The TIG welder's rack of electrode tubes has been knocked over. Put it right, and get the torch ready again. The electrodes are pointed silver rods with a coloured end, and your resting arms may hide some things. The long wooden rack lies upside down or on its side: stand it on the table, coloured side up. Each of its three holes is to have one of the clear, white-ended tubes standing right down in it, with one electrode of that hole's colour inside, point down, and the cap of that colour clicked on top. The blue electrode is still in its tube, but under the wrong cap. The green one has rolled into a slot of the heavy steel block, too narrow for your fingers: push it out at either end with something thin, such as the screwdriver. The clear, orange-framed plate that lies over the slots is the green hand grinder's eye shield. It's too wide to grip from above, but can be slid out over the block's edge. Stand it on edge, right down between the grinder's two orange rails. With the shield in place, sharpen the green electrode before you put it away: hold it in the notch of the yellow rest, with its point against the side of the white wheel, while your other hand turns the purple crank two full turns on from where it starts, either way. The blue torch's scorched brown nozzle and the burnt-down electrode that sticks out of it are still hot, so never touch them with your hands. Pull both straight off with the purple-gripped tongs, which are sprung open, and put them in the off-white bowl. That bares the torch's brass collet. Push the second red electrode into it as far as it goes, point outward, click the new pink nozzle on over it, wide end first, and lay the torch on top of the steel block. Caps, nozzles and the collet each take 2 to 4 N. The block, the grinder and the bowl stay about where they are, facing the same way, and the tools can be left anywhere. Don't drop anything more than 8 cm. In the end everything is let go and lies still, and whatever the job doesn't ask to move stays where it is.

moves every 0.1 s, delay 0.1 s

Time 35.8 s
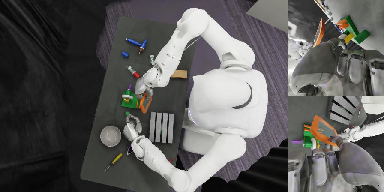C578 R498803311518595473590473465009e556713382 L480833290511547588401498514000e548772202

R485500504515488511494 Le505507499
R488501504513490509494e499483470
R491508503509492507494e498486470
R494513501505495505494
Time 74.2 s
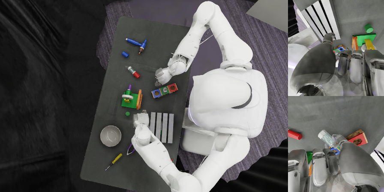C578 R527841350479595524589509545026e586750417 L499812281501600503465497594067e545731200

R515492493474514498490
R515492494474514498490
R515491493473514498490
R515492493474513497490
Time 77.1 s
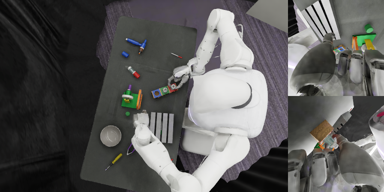C578 R548840338465552422591499458026e608767418 L499812281501600503465497594067e545731200

R502502499
hold
hold
R500500500500500500516
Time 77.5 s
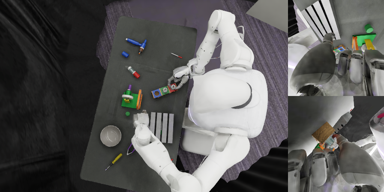C578 R549841337465552422591498458026e609768418 L499812281501600503465497594067e545731200

R500500500500500500516
R500500500500500500507
hold
hold
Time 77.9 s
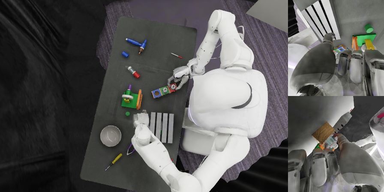C578 R549841337465552422591498458035e609768418 L499812281501600503465497594067e545731200

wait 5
R500491500
R500482500
R495476503502501500500
R491472506503501501500
R475477515506502502500
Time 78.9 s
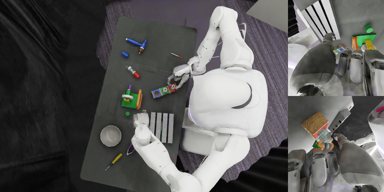C578 R547833338464553423590499457035e611763420 L499812281501600503465497594067e545731200

R461483523510503503500
R457486529514499504500
R457488533517496504500
R470494535520489503500
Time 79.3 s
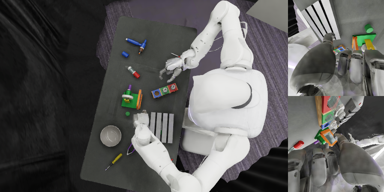C578 R531826348461564433590511458035e611755422 L499812281501600503465497594067e545731200

R483499536521481502500
R491501535521478501500
R497503532521477500500
R503504532520476500500
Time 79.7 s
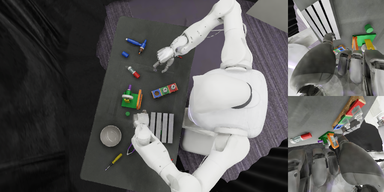C578 R525827364477582448597522492035e612750422 L499812281501600503465497594067e545731200

R507504532518476500500
R514506532517475501500
R520507532516474501500
R516504522511483500500
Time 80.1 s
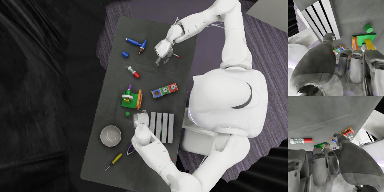C578 R529829376491593465593520531035e612748423 L499812281501600503465497594067e545731200

R509502511505492500500
R508502508503493500500
R508502508504493500500
R508502508505495502500
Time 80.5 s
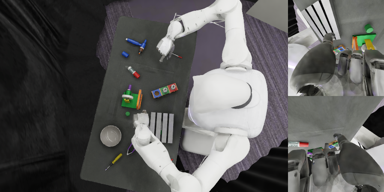C578 R536831384497597476585515551035e613746423 L499812281501600503465497594067e545731200

R503500504502497501500
R501499502499497499500
R503500505500494499500e477474499
R505500509501492499500e458456494
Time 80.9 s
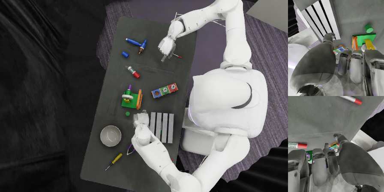C578 R538832385497598478582515555035e611744423 L499812281501600503465497594067e545731200

R508499519505490499500e453447490
R521499542513482501500e440429479
R533500559520474502500e443429474
R537499567522472503500e458442476
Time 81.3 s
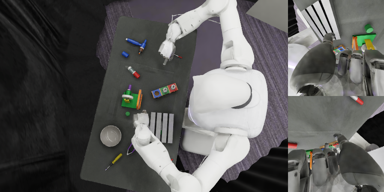C578 R540835382500597476575515564035e600736421 L499812281501600503465497594067e545731200

R534498561520473502500e475460481
R518506529511484501500
R510515511505491501500
R505515505502496500500
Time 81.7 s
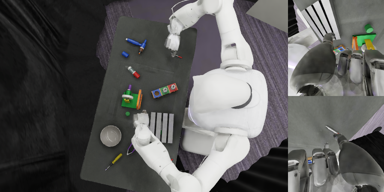C578 R552838403501600502547498588035e588722415 L499812281501600503465497594067e545731200

R501513501e487507497
R500507500e490503496
hold
hold
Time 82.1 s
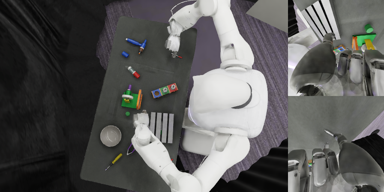C578 R553842403501600503546497589035e584724414 L499812281501600503465497594067e545731200

hold
R501508501500500500493
R501517501500500500493
R502518501500500500487
R501516501500500500489
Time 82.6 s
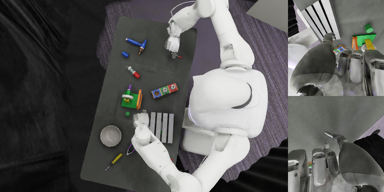C578 R553846404501600503546497589027e583728414 L499812281501600503465497594067e545731200

R500511500
R501506500
R500504500
R500503500
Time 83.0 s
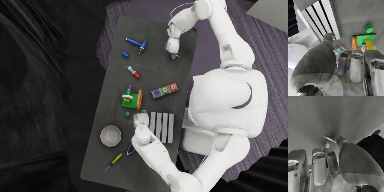C578 R554851404501600503546497589019e581731414 L499812281501600503465497594067e545731200

R500503500
R500503500
hold
hold
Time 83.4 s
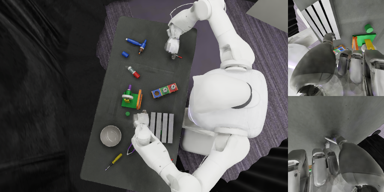C578 R554852404501600502546497589019e580732414 L499812281501600503465497594067e545731200

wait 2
R500500500500500500495
R500501500500500500495
R500501500500500500494
R500501500500500500495
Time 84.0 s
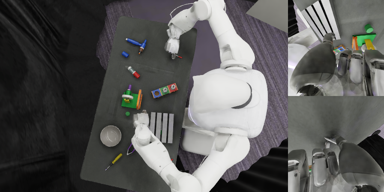C578 R554852404501600502546497589012e580733414 L499812281501600503465497594068e545731200

R499501500500500500495
R500501500500500500495
hold
hold
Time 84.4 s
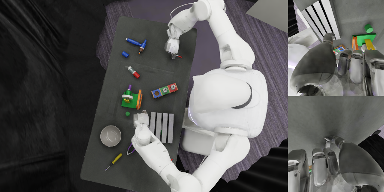C578 R554852404501600502546497589004e580733414 L499812281501600503465497594068e545731200

hold
R500500500500500500506
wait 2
R500492500 L501496504504499498460
R500484500 L502493508508497496460
R494482492498503500500 L504489514514494493477
R489483484496507501500 L506485519518493490492
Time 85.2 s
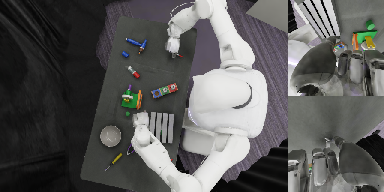C578 R554849404501600502546497589004e582730414 L500810283504599510463493593027e545732199

R481487470492513501500 L507482523522492488500
R474491459489517501500 L508480526525490487500
R472487454487519499500 L508480526525490487500
R472483452486520496500 L507479526526490487500
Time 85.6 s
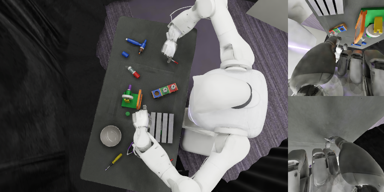C578 R546843391499600491561508579004e582728414 L502801293517589543449471581019e547738196

R472479452485519494500e502504502 L507480526525490487500
R472476453484519492500e502505502 L507481525524490487500
R473475454483518490500 L507484523521491489500
R473474454483517489500 L506488521517493491500
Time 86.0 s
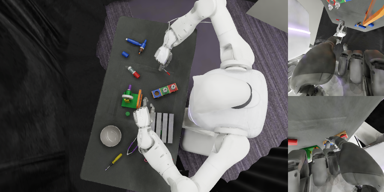C578 R531832366502593464586517549004e582729414 L505790306523557579429455553019e547746196

R474471456482516488500 L506496522511496494500
R474470457482514488500 L507504523506498496500
R477471461483510489500 L505506518503499498500e494513508
R480472466484508489500e496511500 L503506512e497512505
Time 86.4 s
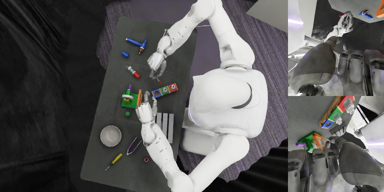C578 R519819346507579439597510524004e579731413 L508789315522543588422453542019e544751199

R484477473487505491500e498512501 L502504505
R488482479490503493500
R492487485493502495500
R494491490495501497500
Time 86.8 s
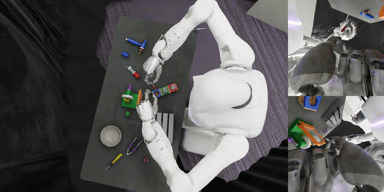C578 R513809335511565425599501515004e577734412 L508790317522542588422454542019e544753200

R497496495497501499500e502506502
Re504506503
hold
hold
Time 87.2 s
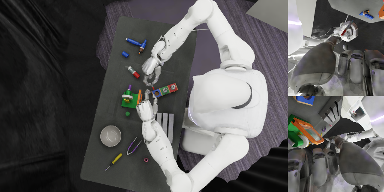C578 R511807333511562423599500514004e576736412 L508790317522542588422454542019e543753200

hold
L503504507499499501500
L506508513499498502500
L508512518499498502500
L508513522499498502500
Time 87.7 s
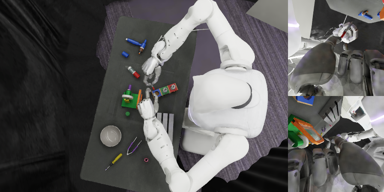C578 R511807333511562423599500514004e577736412 L510793321519544588422452540019e542754202

L506510518
L504507512
L502503505
hold
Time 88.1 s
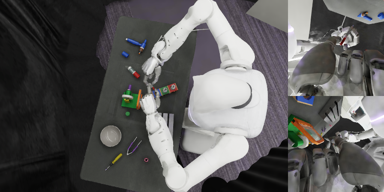C578 R511807333511562423599500514004e577736412 L512796327517544588422451540019e539756207

hold
hold
L500501500500500500495
L500500500500500500495
L500500500500500500494
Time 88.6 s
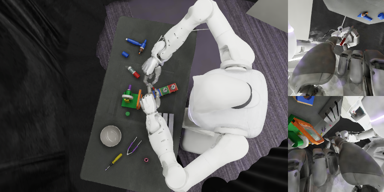C578 R511807333511562423599500514004e577736412 L512796327517544588422451540015e539756207

L500500500500500500495
L500500500500500500495
L500500500500500500495
hold
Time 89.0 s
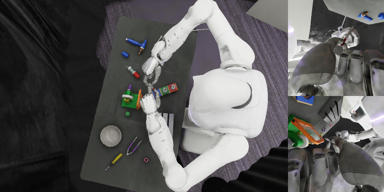C578 R511807333511562423599500514004e577736412 L512796327517544588422451540005e539756207

hold
hold
L500500500500500500506
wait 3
R500500500500500500522
R500500500500500500522
R500499500500500500510
hold
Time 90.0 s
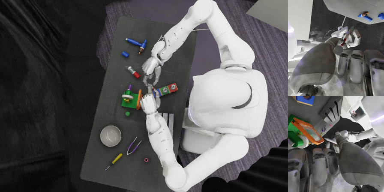C578 R512807333511562423599500514019e577736412 L512797327517544588422452540005e539756207

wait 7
R499496506
R498491512
R497484520
R496480525
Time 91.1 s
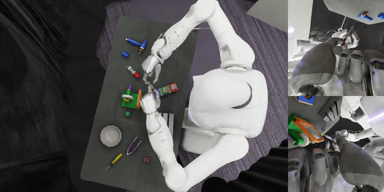C578 R511804337512562423599499514020e579735414 L512797327517544588422452540005e539756207

R493482522e516503508 L506502503497502500500
R491485517e512506506 L512503505493504500500
R483489513 L521506508488507499500
R476490510 L528509511485509499500
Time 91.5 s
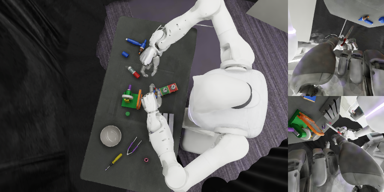C578 R507797346511562423599500514020e584735416 L516798329521551583424455547005e538753208

R476491507 L537510514481511499500
R477492507 L543512516477513499500
R484494505e493509497 L541512516478513499500
R490496503e498511500 L539511515480513499500
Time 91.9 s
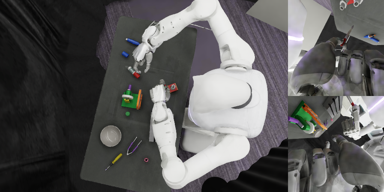C578 R497793349511562423599500514020e579735413 L532803335535573559433475570005e533746216

R495499503 L533510513483511499500
L528510511485509499500
L518514507490506500500
L510516504495503500500
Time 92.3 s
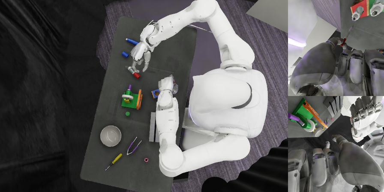C578 R495792350511562423599500514020e579737414 L546809341543583534444495583005e529740228

Re503509502 L505515501
Re504510503 L502512500
L500506500
hold
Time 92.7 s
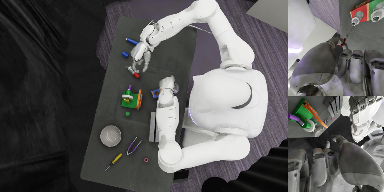C578 R495792350511562423599500514020e579739414 L547814341544584531446498584005e528742232

hold
hold
L502503500501500500500
L504506500
L503507500
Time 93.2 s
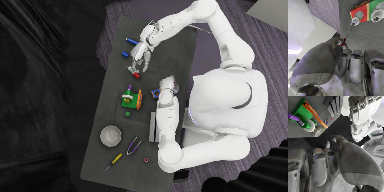C578 R495792350511562423599500514020e579739414 L548815341544584531446497584005e528743232

L500508500
L500514500
L501520500
L501523500
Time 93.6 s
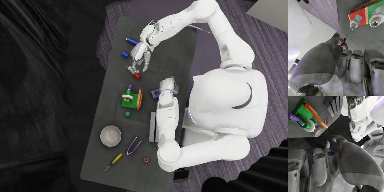C578 R495792350511562423599500514020e579739414 L548820341544584531446497584005e528746233

L501523500
L501518500
L501513501
L501506501
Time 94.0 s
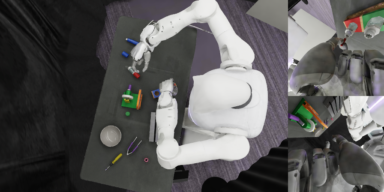C578 R495792350511562423599500514020e579739414 L548829341544584531446497584005e527750235

hold
hold
hold
L500500500501500500519
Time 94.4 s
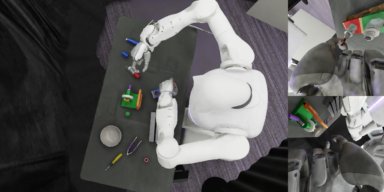C578 R495792350511562423599500514020e579739414 L548830341544584531446497584004e527751236

L500500500501500500519
L500501499500500500509
hold
hold
